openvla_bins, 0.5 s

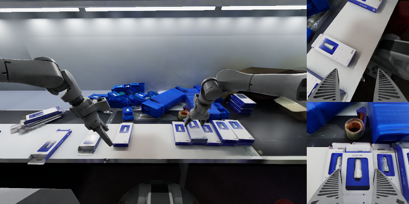R 260 148 805, 2 63 78, 100 -1 -1, 97. L -235 180 648, 31 76 58, 46 41 -79, 110. Base. Camera 593, -1 -89 -47

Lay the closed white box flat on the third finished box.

133 121 133 130 132 133 200 128 128 128 128 128 128 237 128 128 128
